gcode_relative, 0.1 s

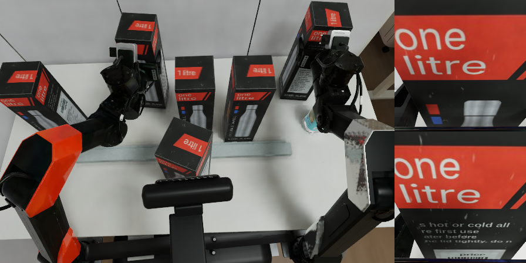R 497 -356 230, 99 -12 -10, -12 -99 0, 89. L 481 115 229, 99 -10 -10, -10 -99 -1, 88. Camera -2 -32 790, 41 1 -91, -2 -100 -2

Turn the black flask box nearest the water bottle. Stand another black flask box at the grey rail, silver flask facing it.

T1 G91 G1 X0.0 Y0.0 Z0.0 A-0.3 B-0.1 C0.0 S74.5
T2 G91 G1 X0.0 Y0.0 Z0.0 A0.0 B0.0 C0.0 S74.4
